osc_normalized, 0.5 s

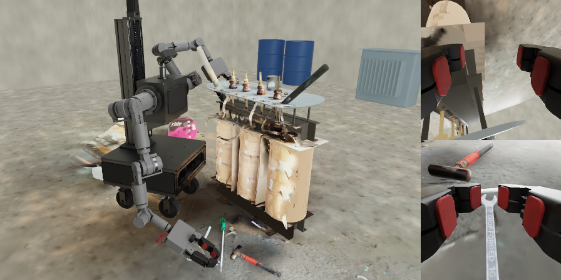R 506 -448 22, 87 5 -48, 6 -100 0, 26. L 298 464 706, 55 0 -84, 51 79 33, 106. Camera 945 -1737 1199, -32 88 -34, 94 34 0

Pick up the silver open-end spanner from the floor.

[-0.019, 0.011, -0.011, 0.002, 0.009, -0.001, 1.00, 0.000, 0.000, 0.000, 0.000, 0.000, 0.000, -1.00]
